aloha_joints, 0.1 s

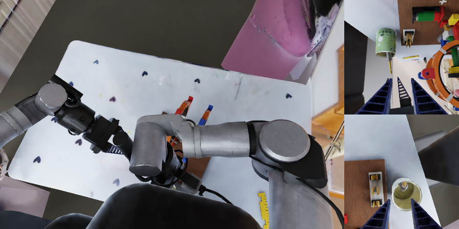R joints -93 -19 83 -101 -93 92 118, 190 -4 174, -20 -31 -93, -95 28 11, 32. L joints -26 68 -34 -93 123 73 8, 269 170 179, -19 -74 -64, 97 -26 1, 30. Camera 140 -12 915, 36 8 -93, 23 -97 0
[-0.448, 1.195, -0.599, -1.624, 2.141, 1.270, 0.143, 0.29, -1.625, -0.336, 1.442, -1.758, -1.625, 1.600, 2.060, 0.31]

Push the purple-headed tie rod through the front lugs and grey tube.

[-0.444, 1.192, -0.602, -1.614, 2.143, 1.272, 0.147, 0.29, -1.657, -0.297, 1.473, -1.726, -1.653, 1.589, 2.064, 0.31]
